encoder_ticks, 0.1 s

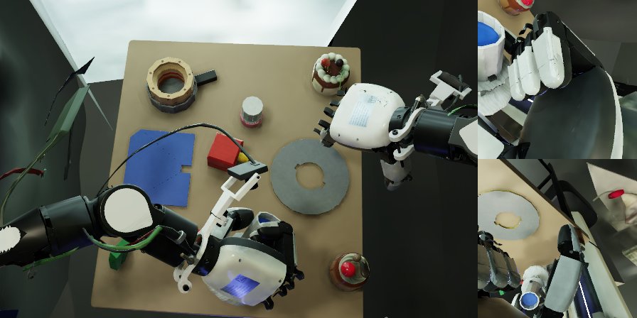R joints -15 -55 73 -121 37 37, 442 -190 89, -50 21 -84, -57 -81 14, 94, tips 37 135 67, 42 11 76, 22 75 5, 35 74 -9, 46 75 -28. L joints 18 -65 46 114 -44 30, 311 -42 122, 23 -8 -97, -61 -78 -8, 45, tips 38 -109 74, 39 -38 76, 22 -73 14, 36 -74 -2, 50 -73 -16. Camera 174 10 870, 31 -1 -95, 5 -100 3
1874,1424,2880,677,2472,2472,94,37,135,67,42,11,76,22,75,5,35,74,-9,46,75,-28,2251,1312,2567,3340,1544,2390,45,38,-109,74,39,-38,76,22,-73,14,36,-74,-2,50,-73,-16

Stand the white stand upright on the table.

1874,1424,2880,677,2472,2472,94,37,135,67,42,11,76,22,75,5,35,74,-9,46,75,-28,2299,1337,2562,3266,1493,2625,0,38,-109,74,39,-38,76,22,-73,14,36,-74,-2,50,-73,-16
